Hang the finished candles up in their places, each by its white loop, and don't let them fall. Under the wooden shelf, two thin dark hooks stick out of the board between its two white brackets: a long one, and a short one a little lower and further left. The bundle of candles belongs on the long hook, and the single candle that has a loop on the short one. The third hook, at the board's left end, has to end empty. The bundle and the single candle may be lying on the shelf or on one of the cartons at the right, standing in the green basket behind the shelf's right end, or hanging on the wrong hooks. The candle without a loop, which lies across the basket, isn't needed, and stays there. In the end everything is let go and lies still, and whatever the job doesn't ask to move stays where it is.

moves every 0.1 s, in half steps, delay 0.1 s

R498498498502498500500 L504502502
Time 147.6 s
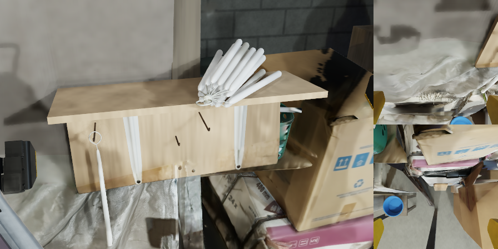C527 R598571407490587548598501518094 L428571353481550585598502520094

R494496497504496498500 L506506503504500500500
R485490490510488497500 L519516508512500503500
R474482483519482496500 L531522514520500504500
R461470471529472495500 L541530515524498499500
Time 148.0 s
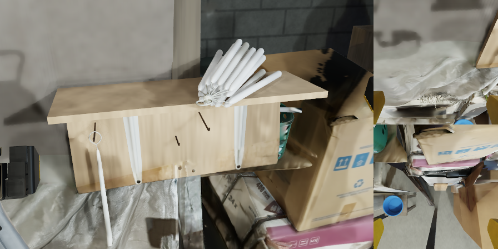C527 R597571407489587548598501520094 L430572355481546587598505518094

R456464463537466494500 L538536516527494493500
R452464458539462492500 L532538516525490491500
R450468458537460492500 L525536513525486491500
R450470460537458492500 L513532512525480491500
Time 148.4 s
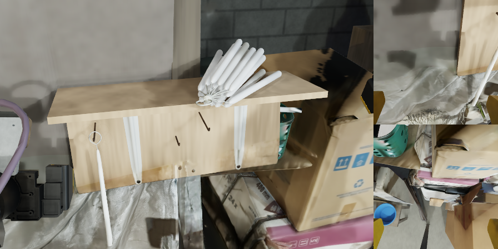C527 R591567402483577562594493535094 L440578359489531595599506510094

R450472462537458492500 L507528511525478493500
R450472460537458492500 L505526513527476493500
R450472460537458492500 L506526515527476495500
R452474460537460492500 L512524519525476495481
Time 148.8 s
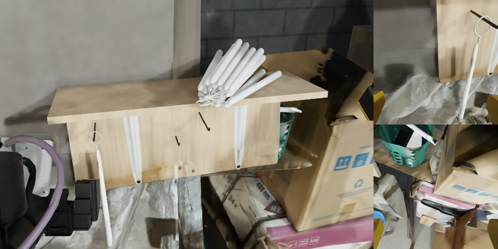C527 R583562397473563572585480550094 L448583363492516598600503508094

R452476460537460492500 L518520522523476497481
R454476461537460492500 L524516523521476496471
R456476459539460492500 L527520525514476500479
R456476459539460490500 L522524521508478501477
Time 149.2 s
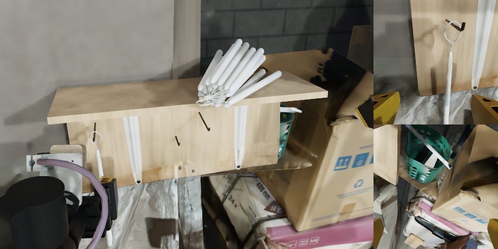C527 R576558391459548578573466559094 L457585367491500600600499509060

R455480457537460490500 L516524516504480502487
R457480455539462490500 L507518509502484504491
R461480455539464490500 L502514504500490504500
R467480456541466491500 L496508500500492504500
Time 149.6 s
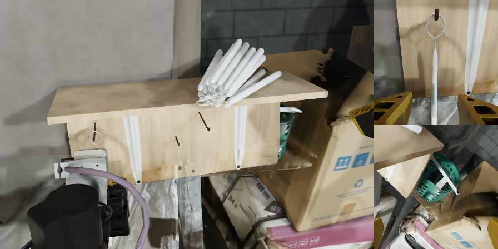C527 R569555386445535576560453565094 L462587370485497599599498515041

R469482458542466489500
R469484458542468489495
R467484458544468489495
R468486460544468489500
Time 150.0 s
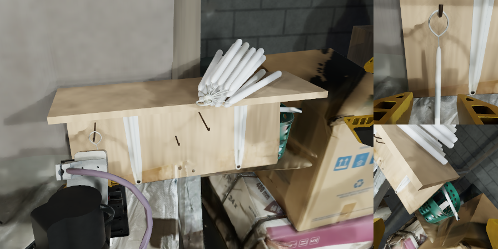C527 R562551378429520568543436564091 L461588370482497598598499518039

R470486462544470489500
R464486462543470491500
R459486457545466491500
R458486461545468491500
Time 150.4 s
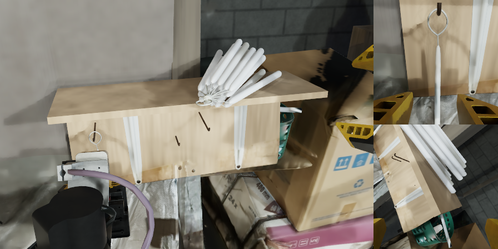C527 R555549372419509557530422555090 L461588370481497598598499519039

R456486465545470491500
R448486464547468491500
R439490467547466491500
R429496472546466489500
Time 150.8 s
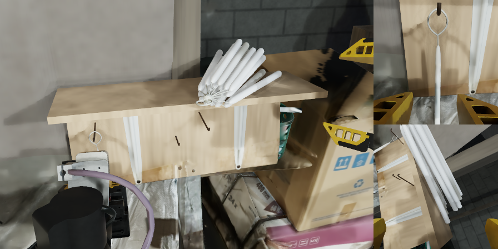C527 R547545368411498545521410538090 L461588370481497598598499519039

R423500473544466487500
R444502476531474489500
R452502478531476493500
R458496479530478497500
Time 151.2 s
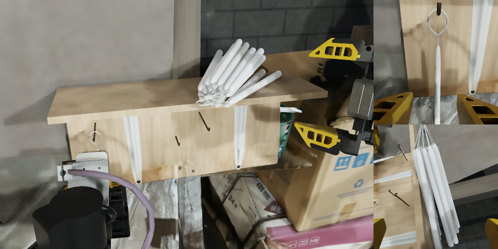C527 R537544366405495532513403523090 L461588370481497598598499519039

R454498481528478497500
R462506482521482494500
R468506482519484496500
R476500483518486498500
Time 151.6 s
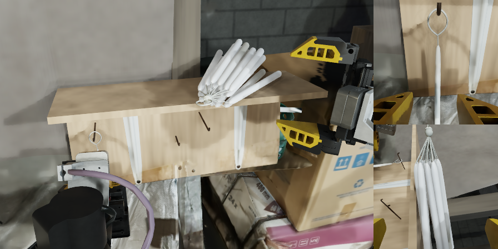C527 R530544365403493524510401512090 L461588370481497598598499519039

R478500485516486500500
R478502485514486500500
R479502486514488500500
R485502486510490499500
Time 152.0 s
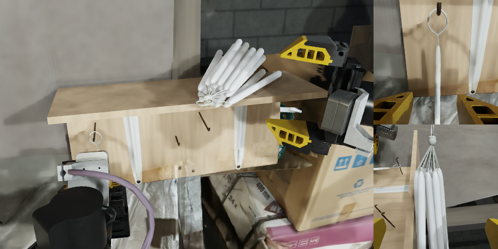C527 R527544364402491518510401505090 L461588370481497598598499519039

R487500487510490499500
R487498487510490501500
R489498487508492501500
R493498489506494501500
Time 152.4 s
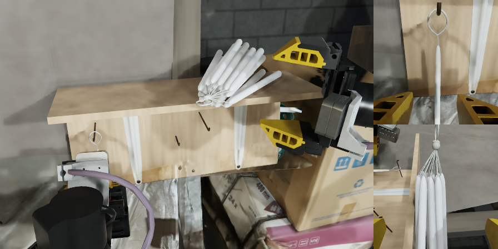C527 R525544364402491516509400502090 L461588370481497598598499519039

R497498490504494500500
R499496490504494500500
R499496490504496502500
R499496492
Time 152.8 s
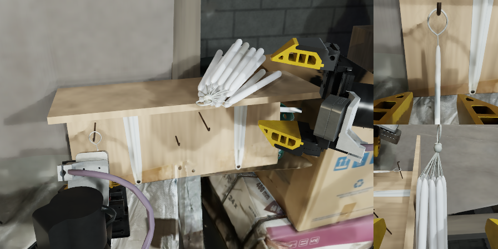C527 R524544363401492514509400501090 L461588370481497598598499519039

R499498492
R499500494
R500500496
hold
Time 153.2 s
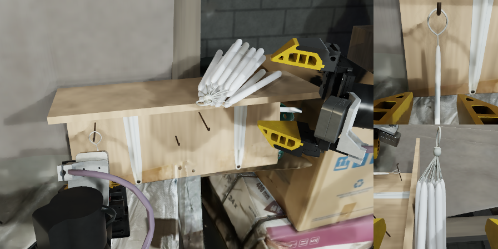C527 R524544362401491513509400500090 L461588370481497598598499519039

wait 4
L501498508
L500498516
L497498530500500498500
L494494536
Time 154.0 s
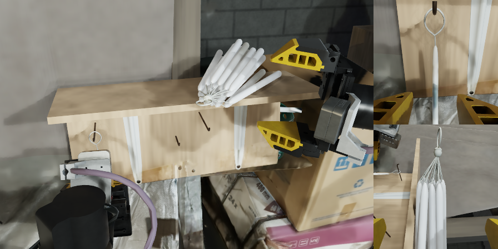C527 R524544362401491513509400500090 L461588372481497598598499519039

L496492536
L500486532502506498500
L501480522504506496500
L502476518504504496495
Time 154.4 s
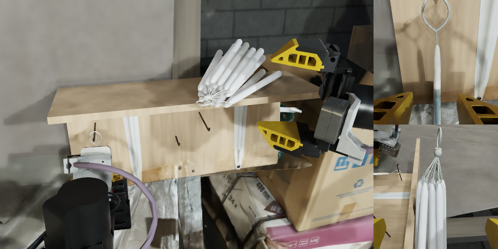C527 R524544362401491513509400500090 L460590377480498598598501520039

L500474518507504495495
L496474522507502495494
L496472522507500495494
L498472518504502496500
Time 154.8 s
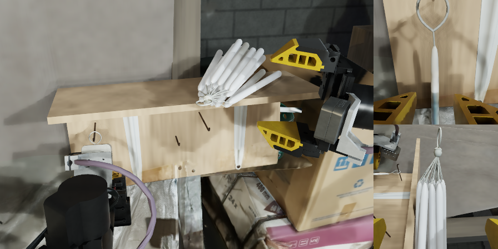C527 R524544362401491513509400500090 L460591379482498598598500518032

L498470514506500497495
L497464512509500495500
L497464510509500495500
L495464507507500495500
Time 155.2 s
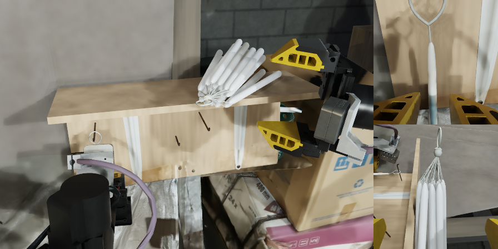C527 R524544362401491513509400500090 L460592381482499598598501518026

L495462507509500495495
L495462507509498495495
L495462506509498495494
L498470504506498497494
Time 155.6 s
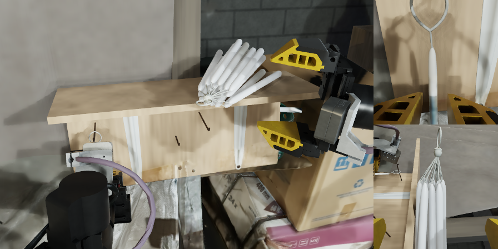C527 R524544362401491513509400500090 L460590381483498598598500517020

L498482502504500498494
L498492502502500498494
L498496500500500500495
L500498500500500500495
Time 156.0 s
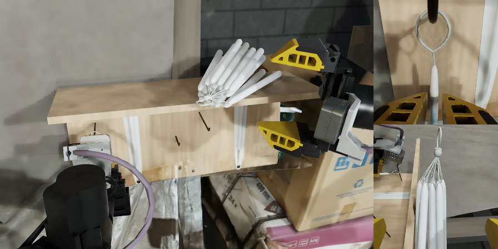C527 R524544362401491513509400500090 L460588382482496598598498518011

L500498500500500500495
L500502500498500500495
L500502500500500500495
L500502500500500500507
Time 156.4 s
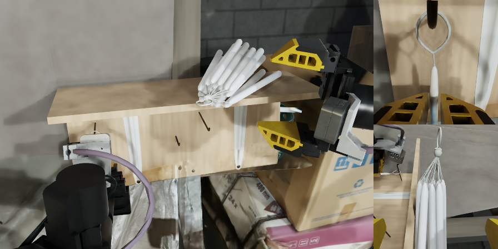C527 R524544362401491513509400500090 L460587382482496598598498518009

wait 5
L500498500
L500494498
L500488498
L503484494
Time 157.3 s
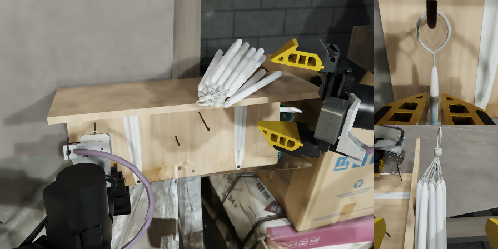C527 R524544362401491513509400500090 L460587382482497598598499518009

L503478492
L504478482
L507484477
L507488471
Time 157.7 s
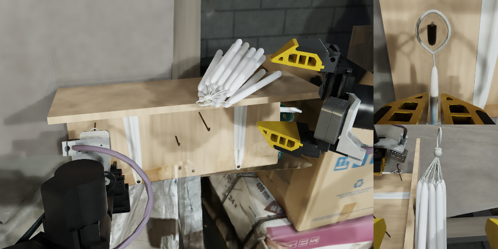C527 R524544362401491513509400500090 L460585381483497599599499517009

L503492472
L503494472
L501498472
L503502470
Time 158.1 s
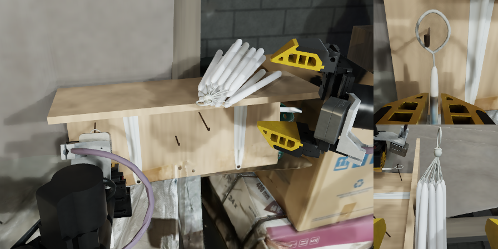C527 R524544362401491513509400500090 L462584376484496599599498516009

L506502466
L523508476
L534516486
L550530504497494506500
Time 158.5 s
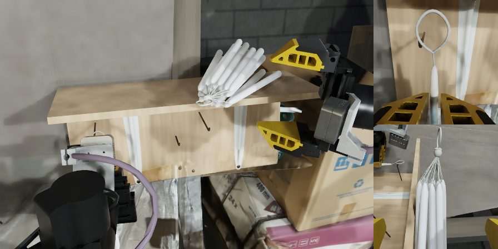C527 R524544362401491513509400500090 L466582372486494599599496514009

L559540515497494510500
L539540512495494511500
L543546511494494515500
L553536514499496510500
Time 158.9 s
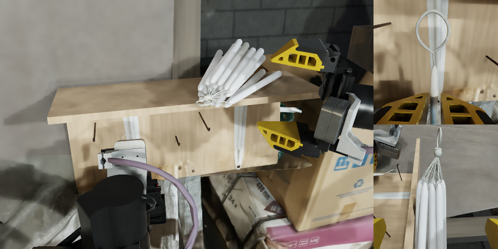C527 R524544362401491513509400500090 L475584375485492599599495514009

L547538511497498512500
L549538512494498515500
L549518512499498506500
L553518514499500508500
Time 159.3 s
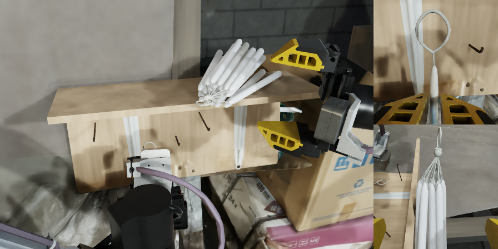C527 R524544362401491513509400500090 L484590378486492599599498514009

L543516509499500506500
L533512508
L529510507
L525510507
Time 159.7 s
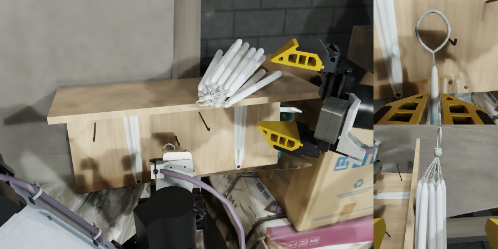C527 R524544362401491513509400500090 L491592381486491599599499514009

L522508504
L520508502500500504500
L520508502
L518508500
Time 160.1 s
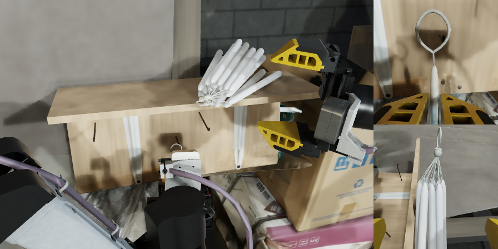C527 R524544362401491513509400500090 L493593383486491599599499514009

L516508502
L512506503
L510504501
L506504499
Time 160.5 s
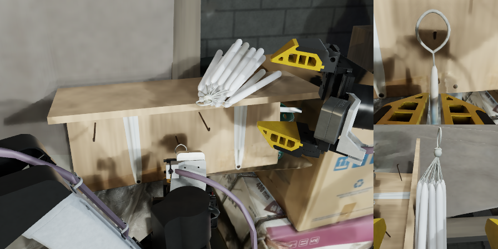C527 R524544362401491513509400500090 L495594384486491599599500514009

L504502498
L504504498
L504504498
L502502496
L502500496
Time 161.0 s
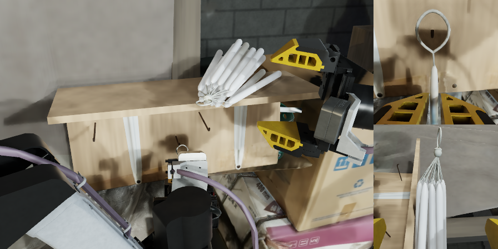C527 R524544362401491513509400500090 L495594384486491599599501514009

L502500496
hold
hold
hold
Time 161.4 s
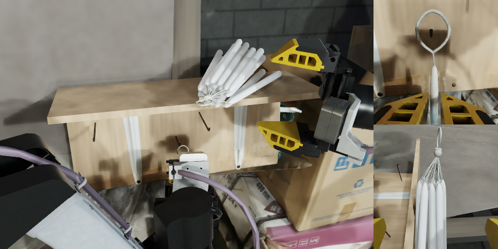C527 R524544362401491513509400500090 L495594383486491599599501514009

hold
R490500501500500498500 L500500504
R480500502 L499500506
R453498505501500494500 L496504516
R435494509503502494500 L493506525
R448480512504504498500 L493506523
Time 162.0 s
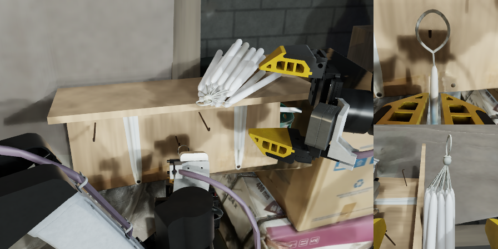C527 R518547361401495510505400502090 L496594384486491599599501514009

R458470517508508503495 L493504525
R464458518509508507495 L495504526
R470458515509506507500 L496504522
R474468515507506505492 L496504522
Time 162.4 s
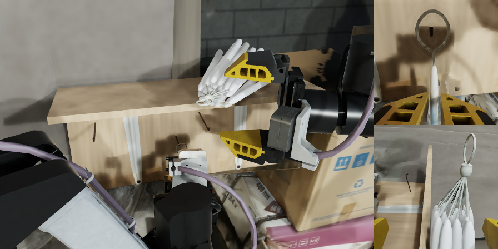C527 R509549363400498509502400502086 L495595387485492599599502515009

R476466515507506507492 L495502524
R485462512505506507500 L496502522
R491468511506506505500 L496502522
R495468509506506505500 L495504524
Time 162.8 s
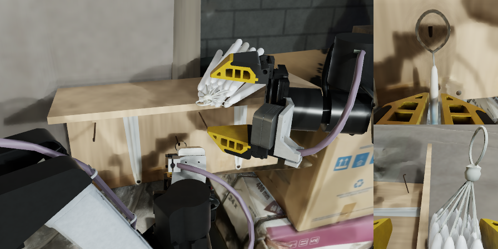C527 R506549364401498510502400502078 L494595389485492599599503515009

R495470507506504505500 L496504520
R497472508506504505500 L496508520
R499470506506504505500 L496508520
R501468506505504507500 L494512521
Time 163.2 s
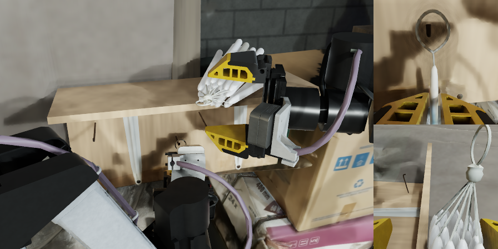C527 R505549364401499510502400502078 L494596392485492599599503515009

R501468506505504507500 L496510518
R501468506505504507460 L496510516
R501474506506504505460 L496510516
R500488504502504502460 L494508513
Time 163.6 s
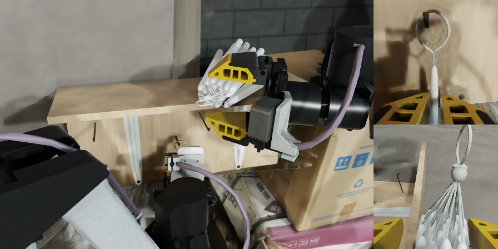C527 R505545364401496511504400500051 L494597393486492599599503515009

R500502504500502498460 L495504509
R500502504500502498460 L495502507
R500502504500502500460 L495502507
R500500504 L495502507
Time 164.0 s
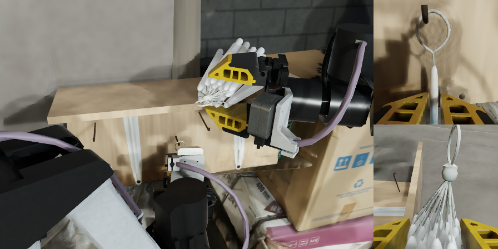C527 R505544364401495511505400499044 L494598394486492599599503515009

L495502506
R500502504 L498502504
hold
hold
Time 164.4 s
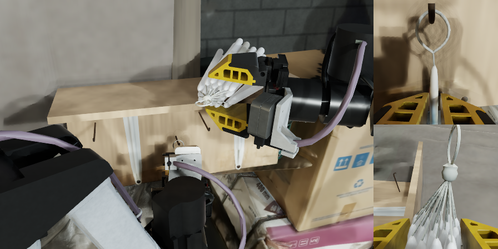C527 R505544364401495511504400499044 L493598395486492599599501514009

hold
hold
hold
hold
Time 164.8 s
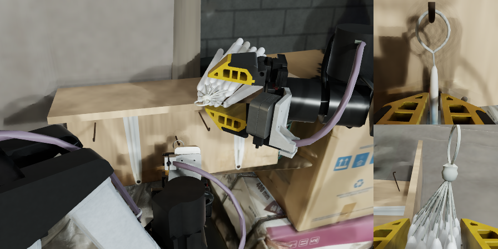C527 R505544365401495512505400499044 L493598395486492599599501514009

hold
R500498500 L500500498500500502514
R500494500496500500490 L500500498500500502505
R500480498492500501490 L501502492500500502512
R500464496485500504490 L502502484500500502509
